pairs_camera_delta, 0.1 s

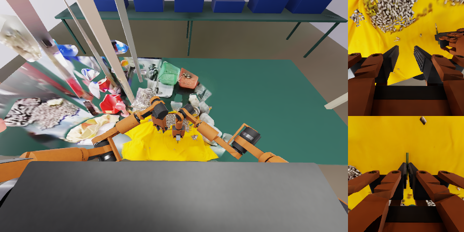R 29 176 909, 0 53 85, -100 -1 0, 4. L -92 102 846, 0 54 84, 90 38 -24, 34. Base. Camera 878, 0 -54 -84

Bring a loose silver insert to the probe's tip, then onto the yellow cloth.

R: position x=+0 y=+0 z=+1 rotation rx=-0.3 ry=+0.1 rz=-0.1 grip=+14 | L: position x=+0 y=+0 z=+0 grip=+1 | base forward=+0 left=+0 turn_left=+0.0
